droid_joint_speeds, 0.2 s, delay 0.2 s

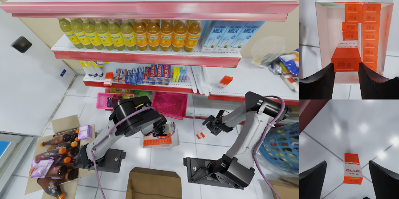R joints -29 162 55 35 7 16, 261 -427 127, 21 -26 -94, -71 -70 3, 71. L joints -54 142 46 33 14 26, 183 -22 216, 7 -49 -87, -99 -13 0, 36. Camera 58 4 976, 45 8 -89, 10 -99 -4

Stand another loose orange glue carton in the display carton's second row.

[0.02, 0.05, 0.02, 0.03, 0.01, 0.00, 0.17, 0.02, 0.02, -0.02, 0.02, 0.00, 0.04, 0.67]
